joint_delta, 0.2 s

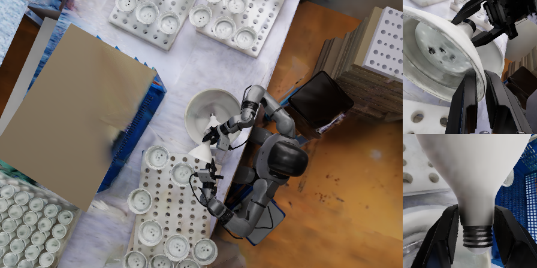R joints -76 -45 45 -35 37 66 20, 302 33 238, 49 65 -57, 78 -4 63, 32. L joints -48 95 -36 -13 -92 31 -52, 256 104 254, 20 -92 -34, -89 -31 34, 8. Camera 297 104 1504, 3 -8 -100, -94 -34 0

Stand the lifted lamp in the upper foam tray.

R500500500501499501499468 L494496501504505508493492
